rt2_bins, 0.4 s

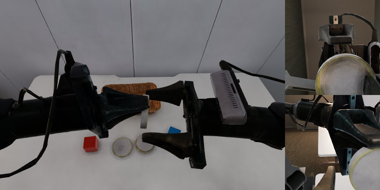R 158 -8 451, 14 99 1, 99 -14 -1, 83. L 159 14 481, 10 -100 1, 0 1 100, 2. Camera 5 16 688, 64 -3 -77, -5 -100 0

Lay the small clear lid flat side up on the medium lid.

0 128 128 128 128 128 128 45 128 128 128 128 128 128 255
